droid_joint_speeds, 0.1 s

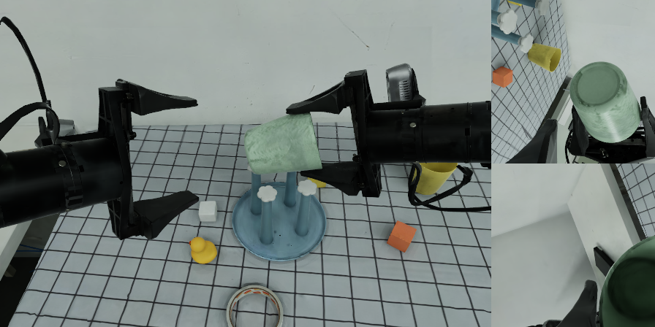R joints 22 83 -58 82 41 4, 324 -22 293, 38 85 -37, -37 -23 -90, 73. L joints -5 61 -47 -70 45 -25, 280 118 327, 58 -73 -36, 44 -9 89, 100. Camera 16 43 586, 68 2 -73, -1 -100 -4

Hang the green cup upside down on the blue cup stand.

[-0.03, 0.03, -0.12, 0.17, 0.01, 0.13, 0.34, 0.00, 0.18, -0.14, -0.19, 0.07, -0.09, 0.00]
